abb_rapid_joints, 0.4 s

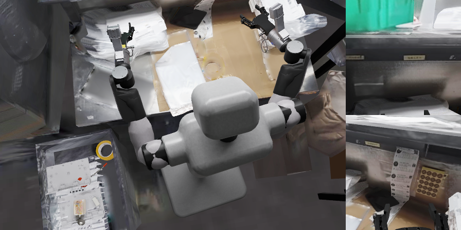R joints -3 11 33 -126 -1 47 49, 469 -317 276, 93 26 -25, 27 -96 1, 70. L joints -10 8 -2 -116 -9 50 -8, 572 215 261, 95 -17 -27, -16 -99 3, 70. Camera -113 200 1357, 23 -7 -97, -30 -95 0
T_ROB_R: MoveAbsJ [-3.2,11.1,33.2,-126.0,-0.9,47.3,49.4], vmax, fine, tool0;
T_ROB_R: g_MoveTo 70.4;
T_ROB_L: MoveAbsJ [-9.6,8.1,-1.6,-115.6,-8.9,50.2,-8.4], vmax, fine, tool0;
T_ROB_L: g_MoveTo 70.4;

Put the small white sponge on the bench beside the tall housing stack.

T_ROB_L: MoveAbsJ [0.7,10.0,-7.1,-120.6,-11.7,44.4,-12.5], vmax, fine, tool0;
